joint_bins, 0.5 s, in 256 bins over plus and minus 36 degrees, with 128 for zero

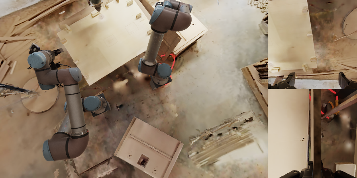R joints 47 -59 101 -118 -82 -57, 515 -555 439, -7 25 -96, -23 94 26, 14. L joints 73 -127 112 -103 -83 -15, 372 366 868, 49 -1 -87, 0 100 -2, 88. Camera -201 51 1894, 14 -6 -99, -42 -91 0

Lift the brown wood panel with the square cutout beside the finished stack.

120 119 135 131 127 118 0 128 128 128 128 128 128 255
